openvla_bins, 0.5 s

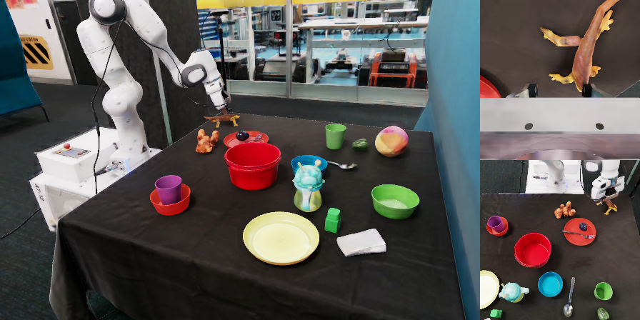R -68 -236 1465, 38 82 43, -2 -46 89, 62. Camera 541, -6 -89 -46

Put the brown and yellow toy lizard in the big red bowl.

126 127 133 128 126 127 195
